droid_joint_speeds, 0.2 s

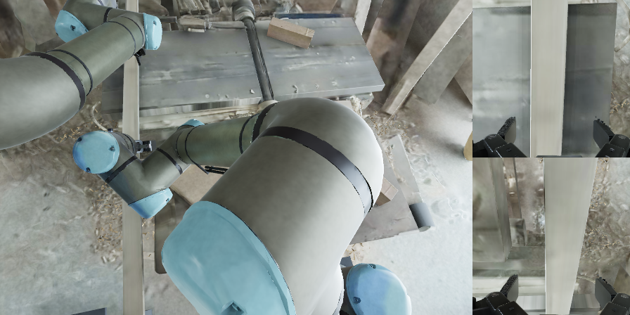R joints 130 -56 109 -167 -109 38, 480 152 58, 50 -1 -87, 3 100 1, 87. L joints 70 -40 65 -120 -90 -17, 796 158 57, 7 -2 -100, 3 100 -2, 88. Camera 66 1 799, 41 -17 -90, -19 -98 10

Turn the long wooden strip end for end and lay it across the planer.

[0.02, 0.00, -0.01, 0.01, -0.01, 0.02, 0.00, 0.00, 0.02, -0.03, 0.01, 0.00, 0.00, 0.00]
